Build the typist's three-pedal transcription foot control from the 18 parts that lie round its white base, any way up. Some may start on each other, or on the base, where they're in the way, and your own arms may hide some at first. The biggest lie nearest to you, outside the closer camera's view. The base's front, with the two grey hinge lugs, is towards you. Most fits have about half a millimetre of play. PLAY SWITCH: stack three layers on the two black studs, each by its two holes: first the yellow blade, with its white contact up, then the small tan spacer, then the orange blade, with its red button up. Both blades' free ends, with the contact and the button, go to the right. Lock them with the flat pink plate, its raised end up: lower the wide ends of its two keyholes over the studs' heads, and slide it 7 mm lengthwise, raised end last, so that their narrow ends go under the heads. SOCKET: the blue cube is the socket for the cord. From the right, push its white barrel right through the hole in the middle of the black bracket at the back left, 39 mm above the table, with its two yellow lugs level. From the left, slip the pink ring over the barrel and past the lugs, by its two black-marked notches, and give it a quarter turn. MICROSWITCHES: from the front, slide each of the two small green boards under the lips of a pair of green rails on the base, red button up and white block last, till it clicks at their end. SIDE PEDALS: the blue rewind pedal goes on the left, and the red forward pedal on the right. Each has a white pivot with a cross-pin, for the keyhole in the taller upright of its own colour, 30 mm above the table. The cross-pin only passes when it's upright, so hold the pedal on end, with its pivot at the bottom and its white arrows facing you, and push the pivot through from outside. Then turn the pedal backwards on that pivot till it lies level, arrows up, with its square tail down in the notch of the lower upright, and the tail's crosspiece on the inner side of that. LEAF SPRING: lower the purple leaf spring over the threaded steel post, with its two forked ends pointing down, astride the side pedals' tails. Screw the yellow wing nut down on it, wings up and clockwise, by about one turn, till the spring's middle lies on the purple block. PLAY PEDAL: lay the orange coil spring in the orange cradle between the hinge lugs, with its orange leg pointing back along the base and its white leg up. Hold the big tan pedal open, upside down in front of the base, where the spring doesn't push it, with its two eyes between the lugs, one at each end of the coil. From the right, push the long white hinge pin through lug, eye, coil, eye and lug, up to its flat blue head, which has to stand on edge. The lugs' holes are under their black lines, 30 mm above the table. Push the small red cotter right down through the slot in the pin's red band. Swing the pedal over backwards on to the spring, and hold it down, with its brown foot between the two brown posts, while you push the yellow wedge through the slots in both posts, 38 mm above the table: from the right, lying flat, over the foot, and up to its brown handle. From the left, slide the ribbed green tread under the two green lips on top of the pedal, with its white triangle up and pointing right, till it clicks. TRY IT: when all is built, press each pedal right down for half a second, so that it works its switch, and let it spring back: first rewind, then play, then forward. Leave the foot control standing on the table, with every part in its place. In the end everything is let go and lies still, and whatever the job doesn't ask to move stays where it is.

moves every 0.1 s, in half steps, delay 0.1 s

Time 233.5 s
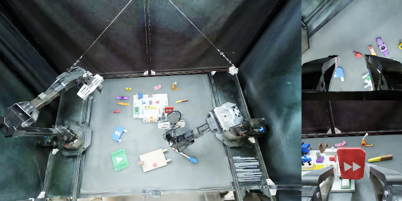C564 R520740347496527596400496497052 L418718360500600500442500419045

R501500507
R501500507
R502500509
R502500509
R503500506
R501500504
R503500506
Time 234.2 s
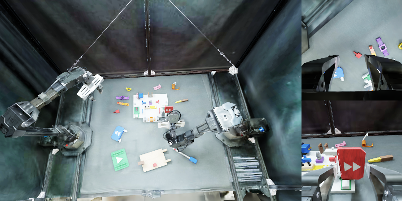C564 R520740348496527596400496497052 L418718360500600500442500419045

R503500506
R503498506
R503500503
R503500503
R503500506
R503500506
R503500506
R503500503
R503500503
R501498504
R503498503
R503498503
R503498503
R503498503
R503498503
R503500503
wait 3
R500500503500502497500
R498500504
R496500504
R491500502
